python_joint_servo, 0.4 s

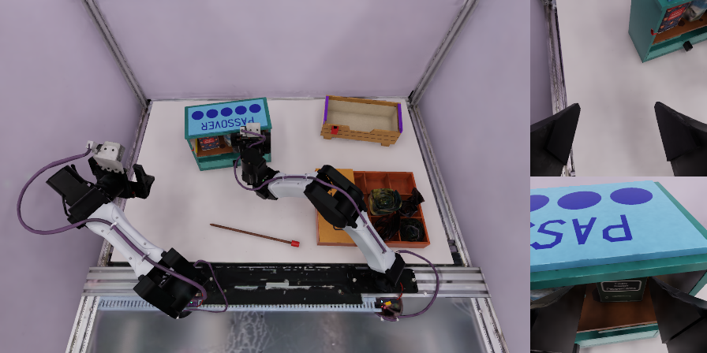R joints 53 135 89 49 52 -1, 461 101 149, 100 4 2, 4 -100 -2, 76. L joints 52 58 56 -44 54 41, 246 419 242, 89 -18 -43, -20 -98 1, 90. Camera -159 29 954, 49 3 -87, 1 -100 -2
right.servo_j([0.933, 2.356, 1.548, 0.850, 0.905, -0.018])
right.gripper.move(0.076)
left.servo_j([0.908, 1.017, 0.978, -0.776, 0.947, 0.708])
left.gripper.move(0.090)

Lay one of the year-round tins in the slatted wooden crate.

right.servo_j([0.917, 2.369, 1.559, 0.827, 0.882, -0.016])
right.gripper.move(0.036)
